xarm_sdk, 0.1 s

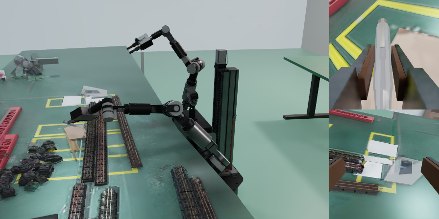R 417 -416 352, 88 -1 -47, 7 -99 15, 74. L 829 151 64, 69 -49 -53, -71 -62 -34, 15. Base. Camera 717 2123 835, -20 -92 -34, -98 21 0
right.set_servo_cartesian([416.6, -415.9, 352.4, 162.2, -60.6, 19.8])
right.set_gripper_position(850)
left.set_servo_cartesian([829.5, 150.9, 64.0, -147.2, -50.8, -75.2])
left.set_gripper_position(176)
base.move(0.0, 0.0, 0.0)

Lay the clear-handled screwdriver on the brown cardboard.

right.set_servo_cartesian([416.5, -416.0, 352.2, 161.9, -60.6, 20.1])
left.set_servo_cartesian([831.0, 152.4, 53.8, -147.2, -50.9, -75.1])
left.set_gripper_position(0)
